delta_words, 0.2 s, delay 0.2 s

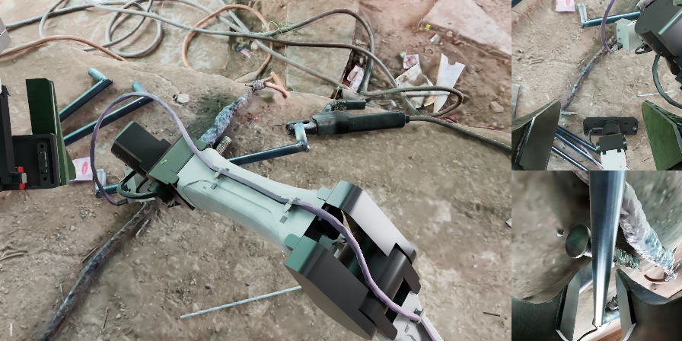R -83 654 283, -3 90 44, -23 -43 87, 38. L -254 379 163, -2 88 47, 100 0 6, 87. Camera 696, 0 92 39, 100 0 0

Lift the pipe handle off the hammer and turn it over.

R right 1 down 1 away 3 tipleft 1 open 1
